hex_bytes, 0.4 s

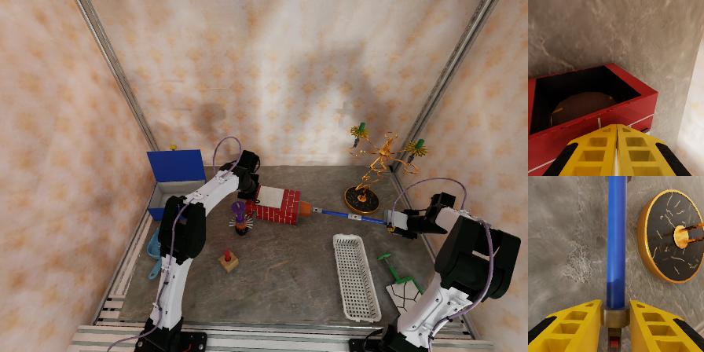R 475 760 466, -33 79 51, 21 -46 86, 22. L -52 723 601, 19 88 44, 20 -47 86, 0. Camera 823, -1 72 69, 100 1 0

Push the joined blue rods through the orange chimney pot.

8538068318288047D7EA08008008008047FA80FFFF
